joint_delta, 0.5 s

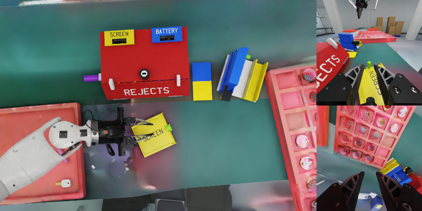R joints 56 -42 -92 -74 -97 -34 -50, 444 -470 248, 15 9 -98, -50 87 0, 32. L joints 40 -24 7 -98 -47 -24 -36, 297 71 88, 4 -94 -34, -100 -4 0, 26. Camera 301 -1 868, 9 5 -99, 0 -100 -5

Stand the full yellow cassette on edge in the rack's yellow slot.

R500500500500500500500501 L531533489475508496533501
